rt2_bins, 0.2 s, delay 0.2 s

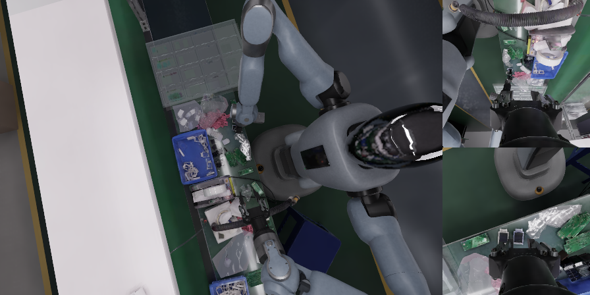R 285 -253 30, 6 -2 -100, 34 94 0, 34. L 358 50 368, 0 -71 -70, 100 0 0, 45. Camera 436 -23 1200, -4 -13 -99, -96 27 0

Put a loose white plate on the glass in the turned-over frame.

0 147 144 129 129 132 160 170 128 128 128 128 128 128 144
